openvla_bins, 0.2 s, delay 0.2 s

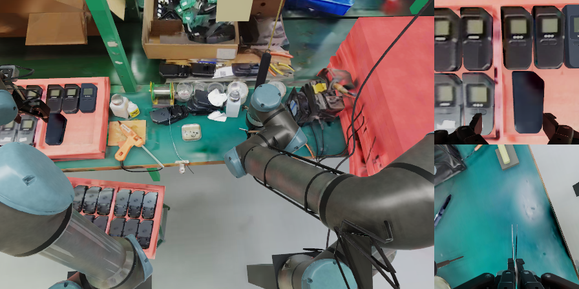R 126 -48 1069, -1 25 97, -28 93 -24, 5. L -585 -78 939, -5 38 93, 100 -3 7, 80. Camera 1035, 5 -38 -92

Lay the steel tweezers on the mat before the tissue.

102 141 133 127 133 141 0 128 128 128 128 128 128 233
